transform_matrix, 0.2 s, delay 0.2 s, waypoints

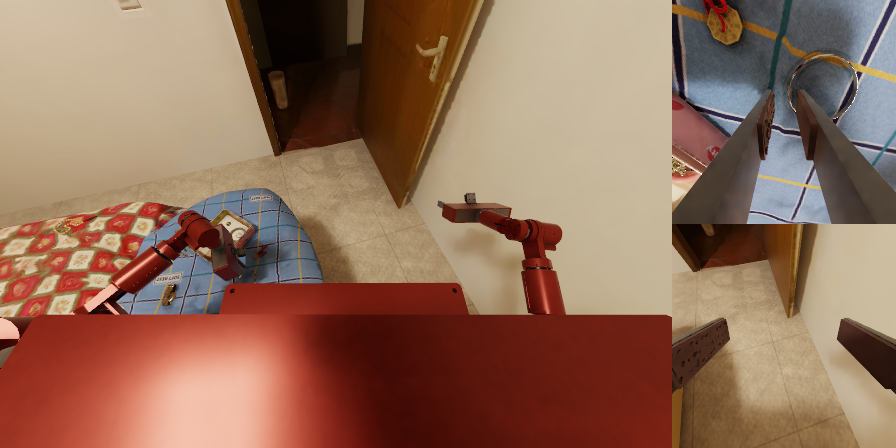R 609 -406 140, 75 0 -66, 1 -100 0, 94. L 406 359 38, -4 -6 -100, -92 -39 6, 18. Base. Camera 113 0 812, 52 2 -85, 0 -100 -2
right matrix: 0.662 0.005 0.749 0.609 0.005 -1.000 0.003 -0.406 0.749 0.002 -0.662 0.140; gripper: 0.094
left matrix: 0.395 -0.918 -0.044 0.406 -0.918 -0.393 -0.061 0.359 0.039 0.064 -0.997 0.038; gripper: 0.018
base: 0.000 0.000 0.000

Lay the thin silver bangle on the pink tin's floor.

right matrix: 0.661 0.008 0.750 0.609 0.006 -1.000 0.005 -0.406 0.750 0.002 -0.661 0.140
left matrix: 0.395 -0.918 -0.044 0.406 -0.918 -0.393 -0.061 0.359 0.039 0.064 -0.997 0.026; gripper: 0.014
base: 0.000 0.000 -0.001
